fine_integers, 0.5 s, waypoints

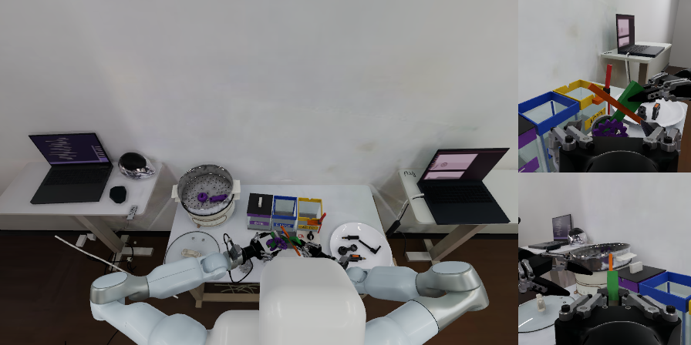R 446 -105 243, 63 76 -12, 76 -64 -12, 14. L 443 -23 239, 49 -81 -32, -86 -51 -1, 89. Camera -68 36 1339, 64 1 -77, 1 -100 -1
44620,-10521,24296,-18269,-7301,-15339,1400,44348,-2326,23876,18842,-10891,13606,8891

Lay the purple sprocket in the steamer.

45238,-13095,26038,-19265,66,-12401,0,44240,-2399,23773,18833,-10829,13557,8972
